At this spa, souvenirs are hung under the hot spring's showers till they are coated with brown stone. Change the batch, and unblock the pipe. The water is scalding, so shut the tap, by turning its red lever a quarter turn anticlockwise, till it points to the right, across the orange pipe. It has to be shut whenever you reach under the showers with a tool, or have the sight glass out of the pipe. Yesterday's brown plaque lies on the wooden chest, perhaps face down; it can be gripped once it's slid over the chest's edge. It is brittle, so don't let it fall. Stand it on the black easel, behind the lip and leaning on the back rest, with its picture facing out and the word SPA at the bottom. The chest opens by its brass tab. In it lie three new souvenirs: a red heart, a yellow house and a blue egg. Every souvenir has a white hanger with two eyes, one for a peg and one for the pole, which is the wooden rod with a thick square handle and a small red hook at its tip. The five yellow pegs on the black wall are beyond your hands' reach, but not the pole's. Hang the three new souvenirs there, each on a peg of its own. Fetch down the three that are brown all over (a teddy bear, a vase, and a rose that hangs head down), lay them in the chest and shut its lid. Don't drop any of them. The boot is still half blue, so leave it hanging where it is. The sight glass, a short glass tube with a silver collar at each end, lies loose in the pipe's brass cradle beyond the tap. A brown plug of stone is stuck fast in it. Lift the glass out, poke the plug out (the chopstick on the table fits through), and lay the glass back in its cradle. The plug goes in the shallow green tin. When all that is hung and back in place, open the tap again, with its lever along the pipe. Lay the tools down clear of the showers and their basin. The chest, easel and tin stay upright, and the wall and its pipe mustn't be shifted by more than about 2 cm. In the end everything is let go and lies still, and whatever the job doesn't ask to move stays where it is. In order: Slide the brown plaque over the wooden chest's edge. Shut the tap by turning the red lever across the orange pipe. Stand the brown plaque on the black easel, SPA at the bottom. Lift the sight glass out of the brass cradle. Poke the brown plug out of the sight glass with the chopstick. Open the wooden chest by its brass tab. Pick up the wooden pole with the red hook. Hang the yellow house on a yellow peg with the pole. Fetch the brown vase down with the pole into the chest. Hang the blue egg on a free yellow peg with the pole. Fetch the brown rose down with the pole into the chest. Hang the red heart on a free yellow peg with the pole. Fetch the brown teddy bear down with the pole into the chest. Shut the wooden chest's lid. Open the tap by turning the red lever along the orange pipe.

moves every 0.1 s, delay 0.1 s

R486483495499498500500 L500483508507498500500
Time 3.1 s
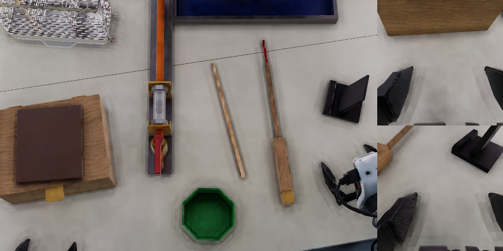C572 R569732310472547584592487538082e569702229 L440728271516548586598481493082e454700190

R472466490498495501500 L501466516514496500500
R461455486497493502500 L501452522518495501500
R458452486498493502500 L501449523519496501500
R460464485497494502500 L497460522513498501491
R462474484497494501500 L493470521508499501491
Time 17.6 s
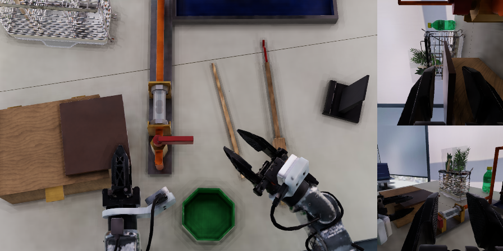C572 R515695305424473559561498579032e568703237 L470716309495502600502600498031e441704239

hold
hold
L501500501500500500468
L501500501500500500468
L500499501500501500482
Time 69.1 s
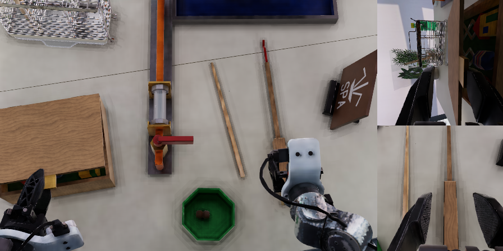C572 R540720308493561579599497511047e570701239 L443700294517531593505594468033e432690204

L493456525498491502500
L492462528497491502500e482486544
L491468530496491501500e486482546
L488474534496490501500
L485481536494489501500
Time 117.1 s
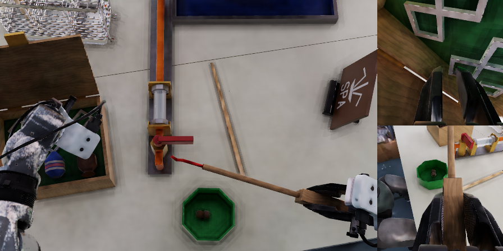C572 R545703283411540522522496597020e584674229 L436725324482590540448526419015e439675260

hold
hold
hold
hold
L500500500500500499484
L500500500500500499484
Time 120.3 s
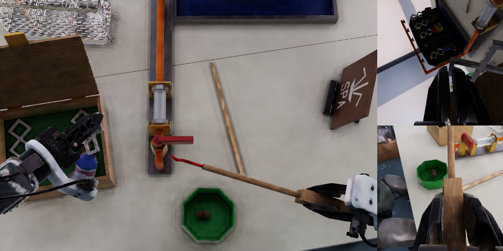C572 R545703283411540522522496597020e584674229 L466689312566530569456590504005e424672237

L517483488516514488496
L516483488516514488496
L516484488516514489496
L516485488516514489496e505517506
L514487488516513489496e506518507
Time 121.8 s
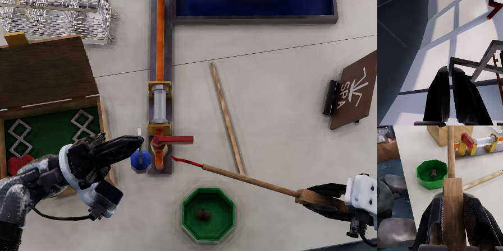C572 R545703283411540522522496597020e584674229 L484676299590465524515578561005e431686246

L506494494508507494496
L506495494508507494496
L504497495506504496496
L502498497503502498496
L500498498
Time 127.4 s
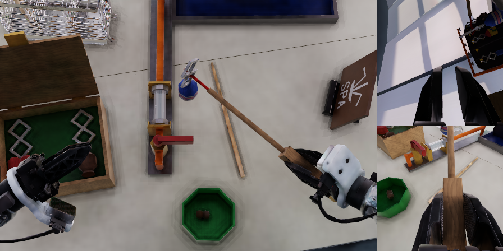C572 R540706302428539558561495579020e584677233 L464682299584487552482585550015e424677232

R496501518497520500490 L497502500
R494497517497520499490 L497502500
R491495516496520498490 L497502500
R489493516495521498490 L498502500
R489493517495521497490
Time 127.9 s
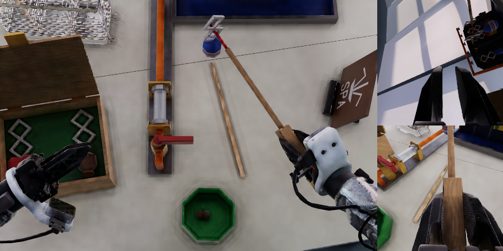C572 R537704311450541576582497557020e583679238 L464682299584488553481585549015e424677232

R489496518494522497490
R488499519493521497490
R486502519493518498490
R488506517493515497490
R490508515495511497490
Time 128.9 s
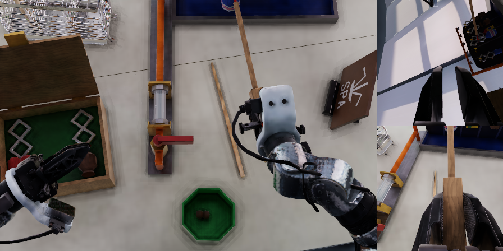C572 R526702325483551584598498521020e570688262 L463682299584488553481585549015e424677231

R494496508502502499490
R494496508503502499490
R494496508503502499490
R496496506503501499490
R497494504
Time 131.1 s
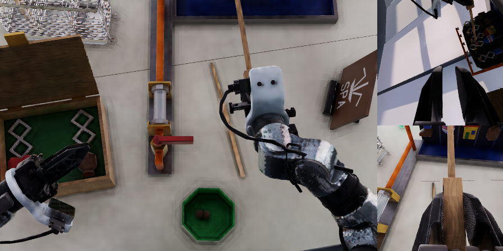C572 R523700333488549586599496516020e564687269 L463682299584488553481585549015e424677231

R498500512
R498501511
R499502511
R500505508
R499506506
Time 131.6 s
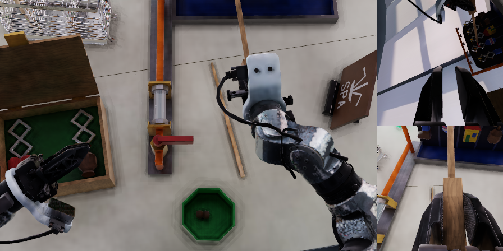C572 R523700338489550586599495516020e561686271 L463682299584488553481585549015e424677231

R499507503
R499509502
R500510500
R500511500
R500509499
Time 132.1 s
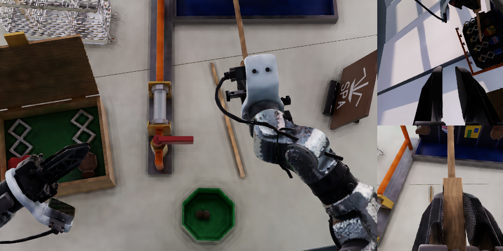C572 R523704339489550586599495516020e561687271 L463682299584488553481585549015e424677231

R500508498
R501507496
R500506494
R499504491
R500504490
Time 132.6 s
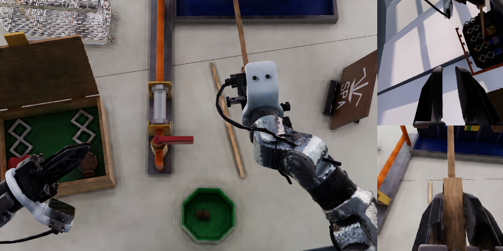C572 R523708338488551585599496516020e562689269 L463682299584488553481585549015e424677231

R501503489
R503503488
R504502485
R504502484
R511499488501501501490
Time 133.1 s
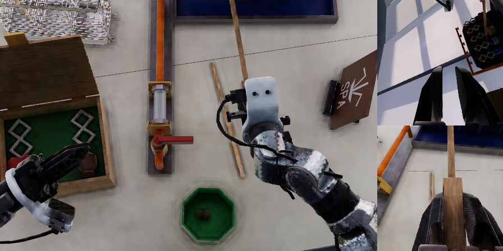C572 R523711332488551585599495516020e564691265 L463682299584488553481585549015e424677231

R517498492501503501490
R525497497500506501490
R528497499500507501490
R520497501500505501490
R518498501500504501490
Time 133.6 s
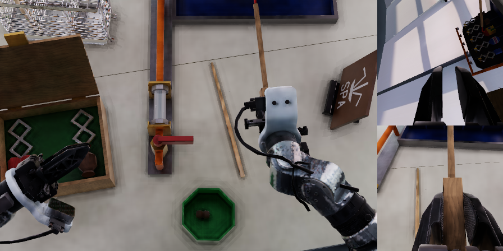C572 R533711329495550586599495509020e569691260 L463682299584488553481585549015e424677231

R517498501500504501490
R520499501500504501490
R514499500500503501490
R512499500500503500490
R511499500
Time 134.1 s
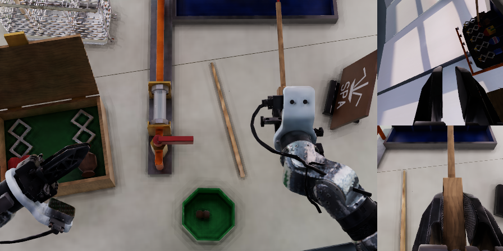C572 R539711330499550587600495504020e571690258 L463682299584488553481585549015e424677231

R512500501500503500490
R512500501e502502495
R511500500500503501490
R511500500
R510500500
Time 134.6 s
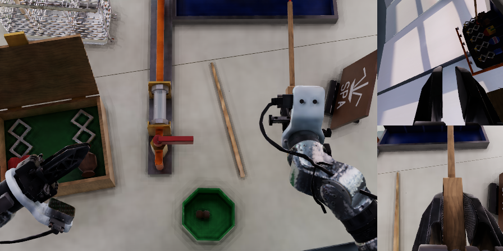C572 R543710330501550587600497500020e572690257 L463682299584488553481585549015e424677231

R507500500
R506499500
R504500500
R503500500
R504500500
R503500500
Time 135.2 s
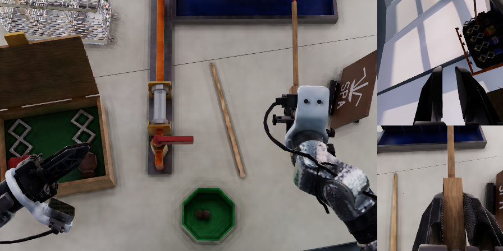C572 R544710330502550587600497500020e573690256 L463682299584488553481585549015e424677231

R502500499
R502501499
hold
hold
hold
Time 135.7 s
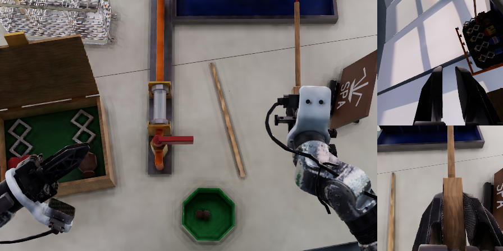C572 R545711330502550587600496499020e573690256 L463682299584488553481585549015e424677231

hold
R499499505
R499498511
R500499514
R499503513
R499503511498501499490
R499500510
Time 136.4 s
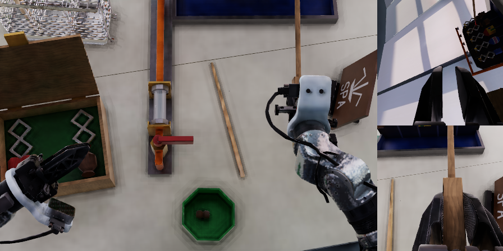C572 R545709334502549587600496499020e571689259 L463682299584488553481585549015e424677231

R499499508
R499497508
R498496507
R497496507
R497495503
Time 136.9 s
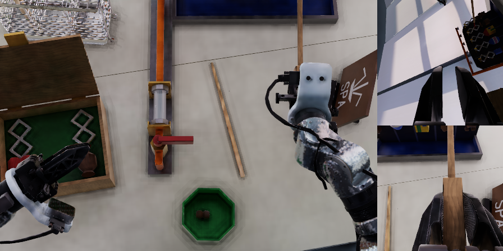C572 R546707338504550587600494498020e570688262 L463682299584488553481585549015e424677231

R497492501
R497488499
R498483499
R498487499
R498493499
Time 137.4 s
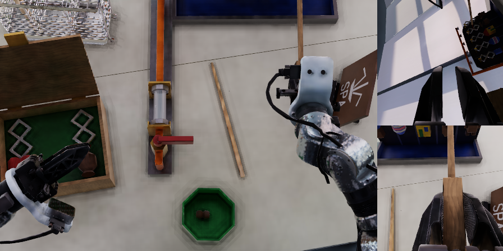C572 R545703339503551586600494499020e570686264 L463682299584488553481585549015e424677231

R498496501
R498496501
R498497501
R499498501
R499498501
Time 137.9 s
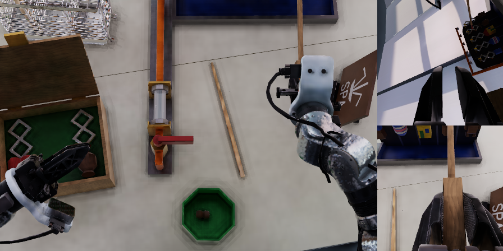C572 R545702338503551586600495500020e570685264 L463682299584488553481585549015e424677231

hold
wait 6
R500498499
R500497499500500501490
R500495497
R500494495
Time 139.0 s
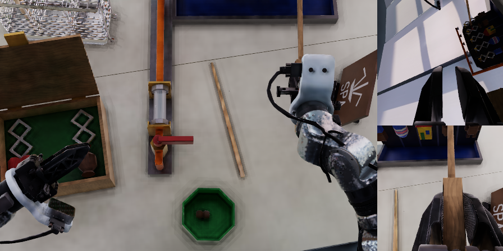C572 R545701339503550586600496499020e570685264 L463682299584488553481585549015e424677231

R500495492
R500498491
R500499489
R500500488
R500501485
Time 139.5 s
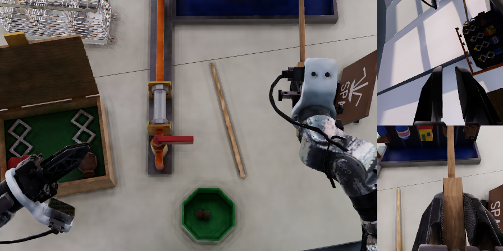C572 R545699335502550586600497499020e572685262 L463682299584488553481585549015e424677231

R499501483
R508501477500495500490
R518502471500491500490
R517499477501492499490
R509495476502488501490e515495468 L504499500502503498500
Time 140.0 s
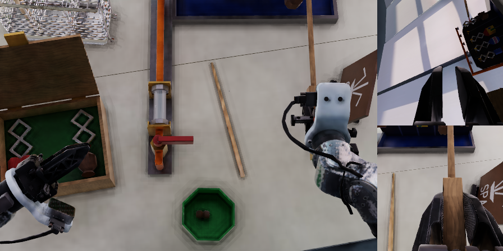C572 R551702325500553585600494503020e578683252 L463682299584488553481585549015e424677232

R509493473503485502490e514495462 L507498500503506497500
R511496466502482499490 L510497499504509497500
R504488468505479500490 L511500498503510497500
R498488469505478500490 L511500497503510497500
R499492469504478500490 L511500498504510497500
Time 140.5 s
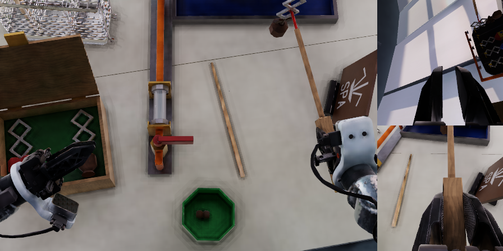C572 R553702311477551583596499528020e583680235 L466681299587481545490583555015e425679235

R499493472504479500490 L511500498504510497500
R499494473504479500490 L512500498503510497500
R497496475503479500490 L511500497503510497500
R497498475502479500490 L511499497504510497500
R496499477501479500490 L512500498504510497500
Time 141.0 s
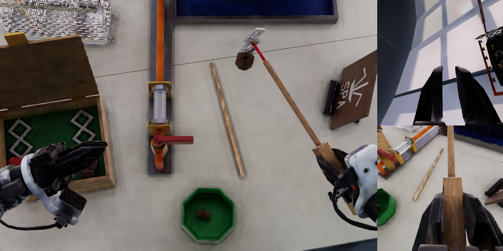C572 R551698299450546573582498558020e582679224 L470679298591473531503579561015e427681241

R495501478500480500490 L512499498504510497500
R493501480500480500490 L511500498503510497500
R491503481500480500490 L511499498504510497500
R489504482499480500490 L512499498504510497500
R486504483498480501490 L512499498504510497500
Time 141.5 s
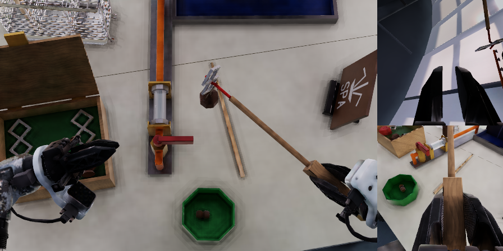C572 R547696292428543555559495580020e582678222 L475678297593466516516575565015e430683247

R484504484498480501490 L509500498503507499500
R485505486498483501490 L505501499501504500500
R488506489498487500490 L503501499
R491506491497490500490 L504500499
R493505493497492500490 L504500499
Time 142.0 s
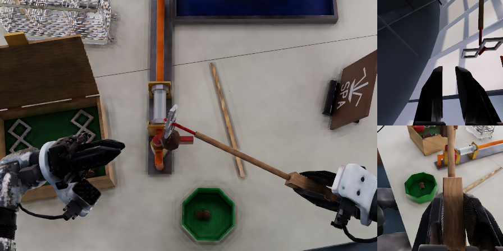C572 R539695288416541535536493593020e583678227 L476678296593464510521573565015e432683250

R493505493497494500490 L504499499
R494505494497495500490 L503499499
R493505493497494500490 L502500499
R493505493497494500490
R496505495497496500490
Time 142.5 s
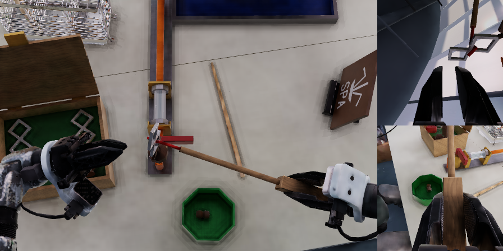C572 R536695287413541527526493596020e584677230 L477678296593464509522572565015e433683250

R499506496496498500490
R501505497496500500490
R502505497497501500490
R502505498497501500490
R501504498
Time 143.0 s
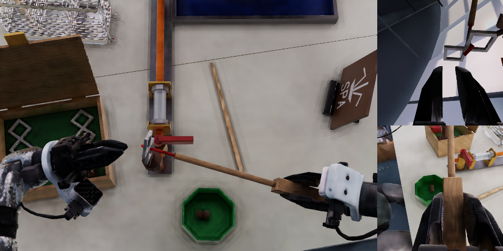C572 R534695286412541523522493597020e584677231 L477678296593464509522572565015e433683250

R501503498
R501503498
hold
hold
hold
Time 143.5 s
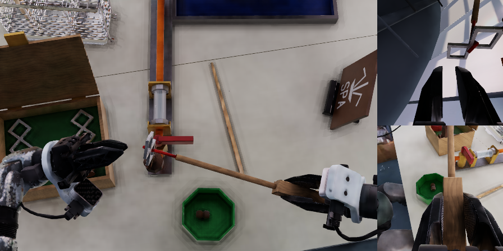C572 R535696285412541522522495597020e584677231 L477678296593464508522572565015e433683250

L507498501
L513496501
L516494501
L511494501500500497500
L508495501
L507496502
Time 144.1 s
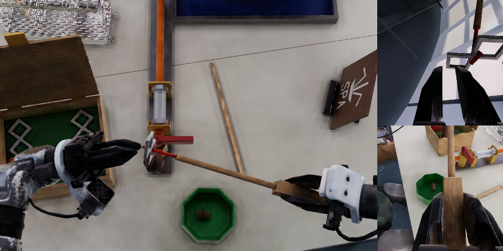C572 R535696285412541522523495597020e584677230 L483677296593464507523573565015e433684251

L507495501
L506495502
L506495501
L504496501
L502496501
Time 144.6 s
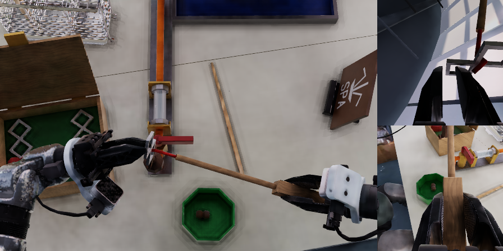C572 R535696285412541522523496597020e584677230 L486676296593464507523573565015e434685251

L500498501
L499498501
L499498501
L498498501
hold
